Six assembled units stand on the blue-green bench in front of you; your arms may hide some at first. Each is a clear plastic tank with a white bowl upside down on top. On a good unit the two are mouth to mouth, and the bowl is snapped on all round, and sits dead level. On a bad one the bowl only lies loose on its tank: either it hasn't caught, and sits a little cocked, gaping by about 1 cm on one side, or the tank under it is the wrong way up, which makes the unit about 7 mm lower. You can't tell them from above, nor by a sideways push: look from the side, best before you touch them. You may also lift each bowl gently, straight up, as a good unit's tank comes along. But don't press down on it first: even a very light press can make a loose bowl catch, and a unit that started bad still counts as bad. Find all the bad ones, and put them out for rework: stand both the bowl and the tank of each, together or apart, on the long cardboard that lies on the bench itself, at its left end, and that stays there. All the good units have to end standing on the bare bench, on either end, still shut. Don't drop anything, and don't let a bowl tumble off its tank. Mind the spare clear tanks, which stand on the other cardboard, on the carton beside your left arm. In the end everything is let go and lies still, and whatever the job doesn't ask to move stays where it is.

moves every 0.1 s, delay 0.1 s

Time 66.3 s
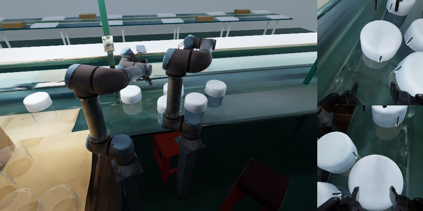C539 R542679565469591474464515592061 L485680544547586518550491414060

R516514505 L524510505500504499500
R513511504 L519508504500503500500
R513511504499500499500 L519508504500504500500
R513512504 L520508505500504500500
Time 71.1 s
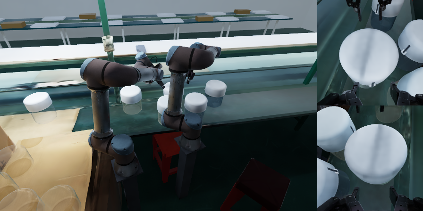C539 R559695571471591472465517592061 L511691550551585510536490407060

R500523500 L499524499
R500524500 L499525499
R500525500 L500525499
R500525500 L500525500
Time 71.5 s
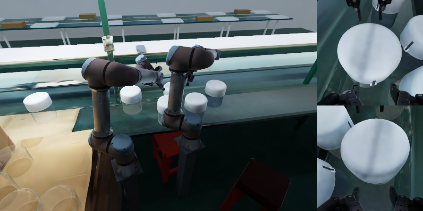C539 R559700571471591472465517592061 L511697550551585510536490407060

R500525499 L500525500
R500525499 L500525500
R500525499 L500525500
R500525499 L500526500
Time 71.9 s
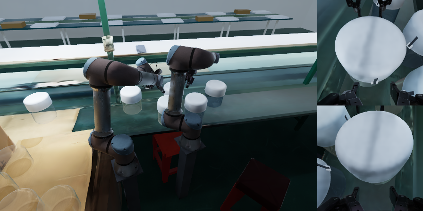C539 R559706570471591472465517592061 L511702550551585510536490407060

R500525500 L501526500
R499525500 L501526499
R499525500 L501525499
R499525499 L501525499
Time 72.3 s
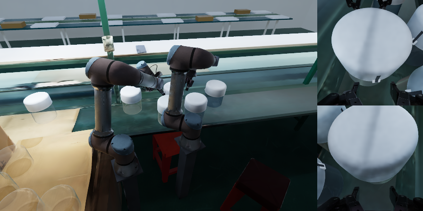C539 R559712570471591472465517592061 L511708550551585510535490407060

R498525499 L501525500
R498524499 L502525501
R497523499 L502524501
R497521499 L502522501
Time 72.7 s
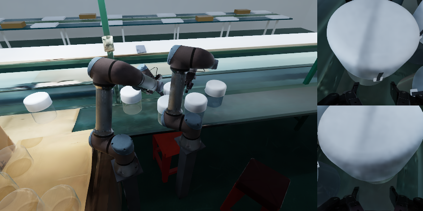C539 R558718570471591472465517592061 L512714550551585510535490407060

R496519499 L502521501
R497518499 L502519501
R497516499 L502517500
R497515499 L502515500
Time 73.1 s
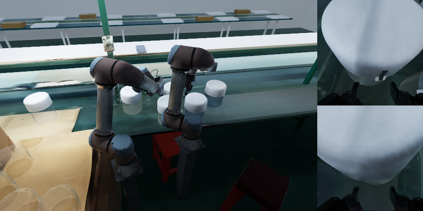C539 R558723570471591472465517592061 L512719551551585510535490407060

R497513499 L502514500
R497512499 L501513500
R498509499 L501510500
R498508499 L501509500
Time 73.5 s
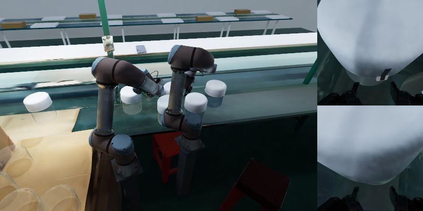C539 R557726570471591472465517592061 L513722551551585510535490407060

R497507499 L502508501
R497506499 L502507501
R496506499 L502507501
R496505499 L502506501
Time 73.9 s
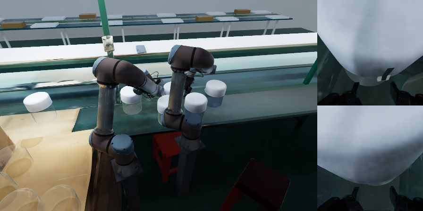C539 R557728569471591472465517592061 L513724551551585510535490407060

R496505499 L502506501
R497505499 L502505501
R497505499 L502505501
R498504500 L502504501
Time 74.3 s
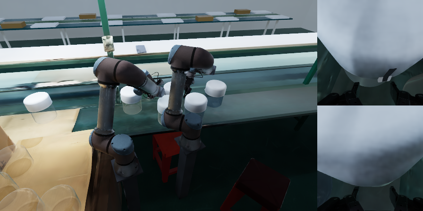C539 R556729569471591472465517592061 L514725551551585510535490407060

R495500498 L504500502
R492496497 L507497503
R493496497 L507496503
R494495498 L505497503
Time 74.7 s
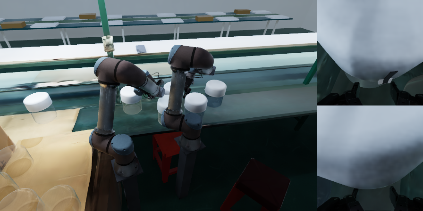C539 R555729569471591472465517592061 L515726551551585510535490407060

R496496499 L503498502
R498497500
R499498500
hold
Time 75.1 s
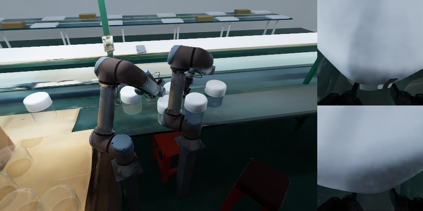C539 R554728568471591472465517592061 L516725552551585510536490407060

hold
hold
R499499500 L500500500
R498499500 L501499500
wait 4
R498500500 L502499499
R497499500 L503498499
R497496500 L503495499
R497492500 L503491499
R497483500 L503481499
R498474500 L504471500
R498460500 L504456500
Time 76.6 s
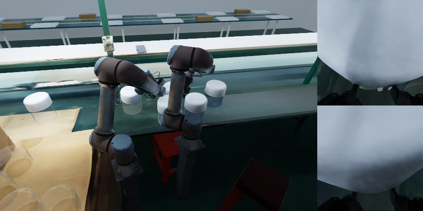C539 R553726568471592472465517592061 L516724552550586510536490407060

R498449500 L504444500
R498433500 L504428500
R498421500 L503416499
R498411499 L503407499
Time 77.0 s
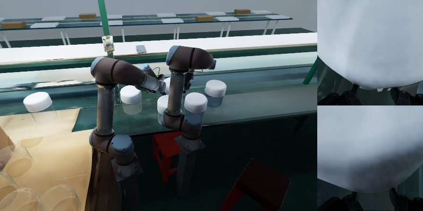C539 R553714568471592472465517592061 L516712552550586510536490407060

R498430499 L503425499
R497427499 L503422498
R492425497 L498420496
R487417495 L493413494
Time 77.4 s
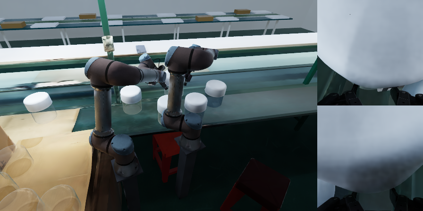C539 R553696568471592472465517592061 L516693552550586510536490407060

R488434495 L493430494
R478443491 L484439490
R470452488 L476448487
R473466490 L479462488
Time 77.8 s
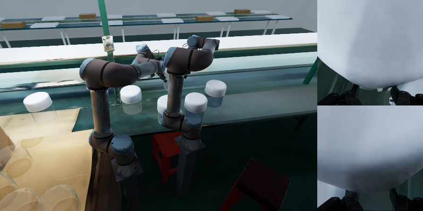C539 R551679567471592472465517592061 L513677551550586510536490407060

R479478492 L485473491
R486487495 L492483494
R492494498 L498490496
R495497499 L500493498
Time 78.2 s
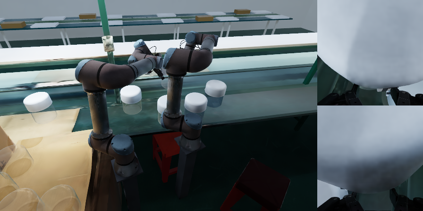C539 R546672565471592472465517592061 L509670549550586510536490407060

R496498500 L502494498
R496499500 L502495499
R497499500 L503495499
R497499500 L503496499
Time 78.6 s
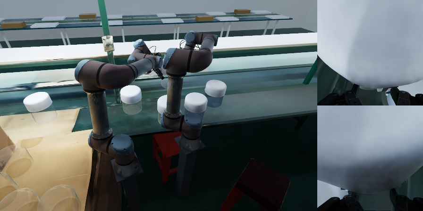C539 R546672565471592472465517592061 L508670549550586510536490407060

R497499500 L503496499
R497500500 L503496499
R497500500 L503496499
R497500500 L503496499
R497500501 L503496499
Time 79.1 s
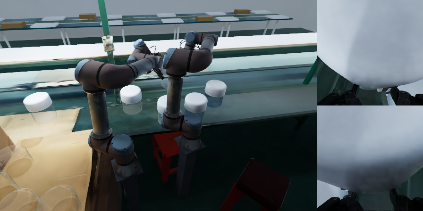C539 R546672565471592472465517592061 L508670549550586510536490407060

R497500501 L503496499
R497500501 L503496499
R497500501 L503496499
R497500500 L503496499
R497500500 L503496499
R491499498 L497495496
R486498496 L492494494
R481497494 L487493492
R477497492 L483493489
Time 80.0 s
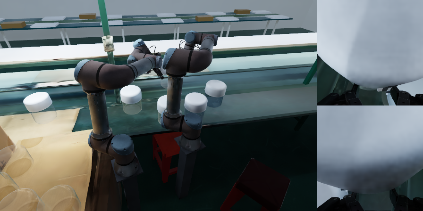C539 R545672564471592472465517592061 L507669548550586510536490407060

R476496491 L482493489
R475496490 L481493488
R475496490 L481494488
R475496490 L481494488
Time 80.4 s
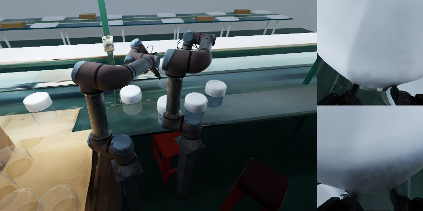C539 R540671562471592472465517592061 L502668546550586510536490407060

R474497490 L480495488500501498500
R474498490 L480495488
R474499490 L480496488
R474499490 L480496488
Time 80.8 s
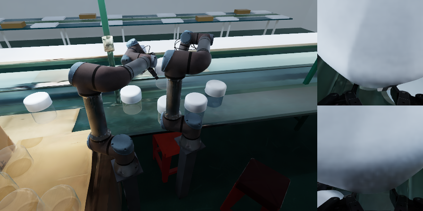C539 R534670560471592472465517592061 L497667544550586510536490407060

R474499490 L480497488
R474499490 L480497488
R474499491 L480497488
R474499491 L480497489
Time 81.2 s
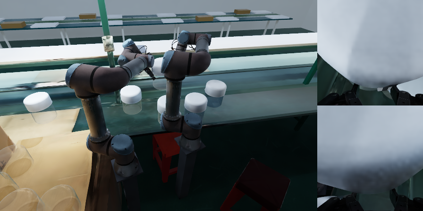C539 R529670558471592472465517592061 L491667542551586510536490407060

R480499493 L486497491
R480500493 L486497491
R479500492 L485497491
R477500492 L483497490
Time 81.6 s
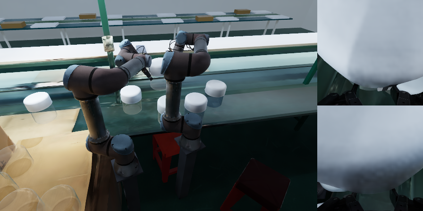C539 R524669556471592472465517592061 L487667540551586510536490407060

R476499491 L482497489
R475499491 L481497488
R475499490 L481497488
R474499490 L480497488
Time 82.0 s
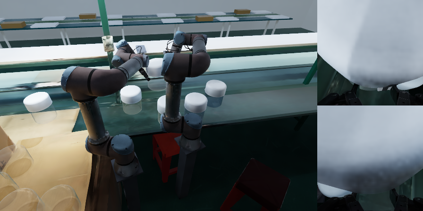C539 R519669554471592472465517592061 L482667538551586510536490407060

R474499490 L480497488
R480499493 L486497491
R480500493 L486497491
R479500493 L485497491500500498500
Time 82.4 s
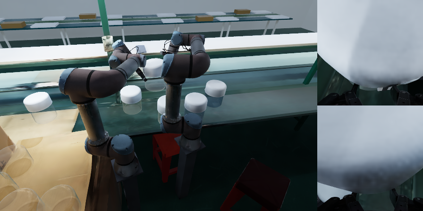C539 R514669552471592472465517592061 L476666535551586510536490407060

R477500492 L483497490
R476499491 L482497489
R475499490 L481497489
R475499490 L481497488
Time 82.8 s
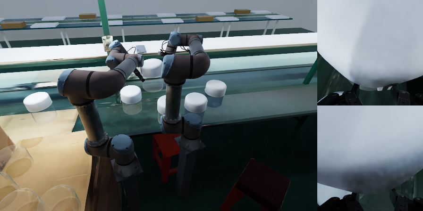C539 R509669550471592472465517592061 L472666533551585510536489408060

R475499490 L480497488
R474499490 L480497488
R480499493 L486497491
R480499493 L486498491
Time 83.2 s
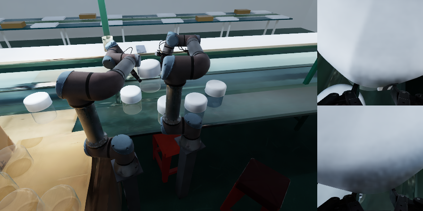C539 R504669547471592472465517592061 L467666531551585510537489408060

R479499493 L485498491
R478499492 L483498490
R476499491 L482497489
R475499490 L481497489
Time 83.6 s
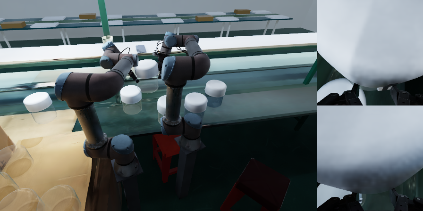C539 R500669546471592472465517592061 L462666529551585510537489408060

R475499490 L480497489
R474499490 L480497489
R474499490 L480497489
R480500493 L486497491
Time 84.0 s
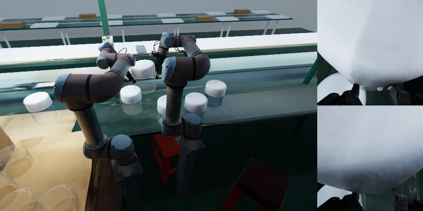C539 R494668543471592472465517592061 L457666527551585510537489408060

R480500493 L486497491
R480500493 L485497491
R478499492 L484497491
R476499491 L482497490
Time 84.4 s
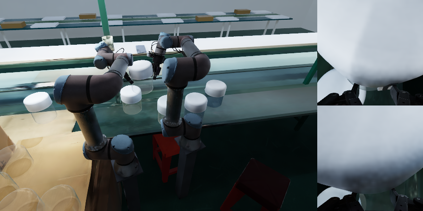C539 R490668542471592472465517592061 L452666525551585510536489408060

R475499491 L481497490
R474499490499500501500 L480496490
R474499490 L480496490
R474499490 L480496490
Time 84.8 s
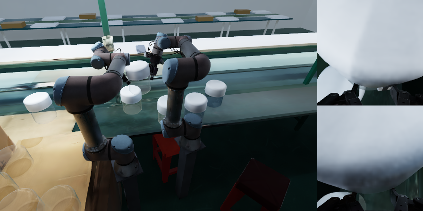C539 R485668539471592472465517592061 L447666522551585510536489408060

R474499491 L480496490501500498500
R474499491 L480496489
R474499491 L480496489
R474499491 L480496489
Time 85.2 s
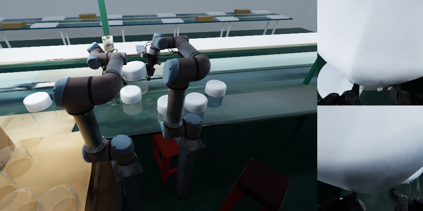C539 R479668537471591471465518592061 L442666520552585510537488408060

R474499491 L480496490
R474499492 L480496490
R474499492 L480496490
R475499492 L481496490
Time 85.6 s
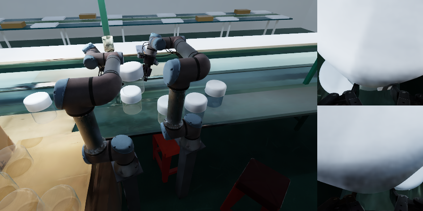C539 R474668534471591471465518592061 L436665518552585510537488408060

R480499494 L486496493
R481499494 L487497493
R482500494 L488497494
R482500494 L488498494
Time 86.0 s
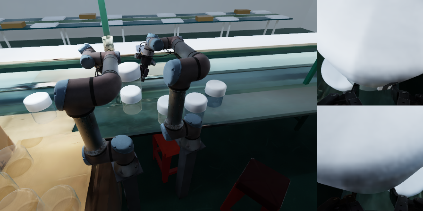C539 R469668533471591471465518592061 L432665516552585510537489408060

R482500495 L488498494
R482499495 L489498494
R483499496 L489498495
R484499496 L491498495
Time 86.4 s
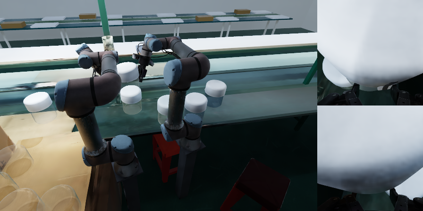C539 R465668531471591471465518592061 L428665514552585510537489408060

R485499496 L492498496
R487499497 L493498496
R488499497 L494498496
R488499498 L494498497
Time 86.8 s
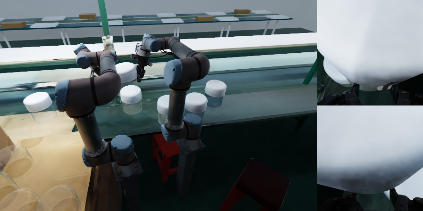C539 R463668530472591471465518592061 L426665513552585510537489408060

R489499498 L495498497
R490500498 L496498498
R490500498 L497498498
R491500499 L497498498
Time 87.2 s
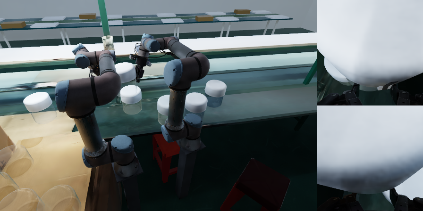C539 R461667529472591471465518592061 L424665512552585510537489408060

R491500499 L498498498
R492499499 L498499498
R492499499 L498499498
R492499499 L498499498
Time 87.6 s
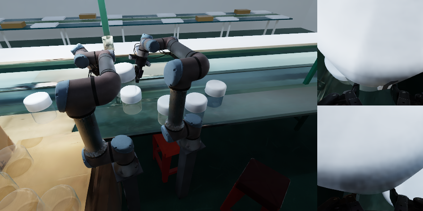C539 R460668529472591471465518592061 L423664512552585510537489408060

R492499499 L498499499
R492499499 L498498499
R492499499 L498498499
R492499499500499502500 L498498499
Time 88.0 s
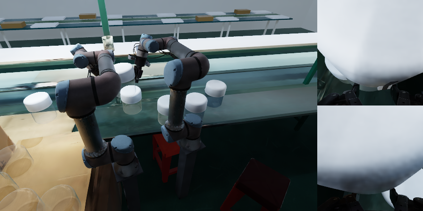C539 R459667528472591471465518592061 L422665511552585510537489408060

R492499500 L499499498
R492500500 L499499498
R493500500
R494500500
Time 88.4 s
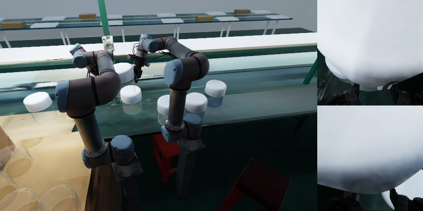C539 R458667528471591471464518592061 L421664511552585510537489408060

R495499500
R496499501 L502499500
R496499501 L502499500
R496499501 L502499500
R496499501 L502499500
R496500501 L502499500
R491500498 L497499498
R485501496 L491499496
R480501494 L486500494
R477501493 L482500493
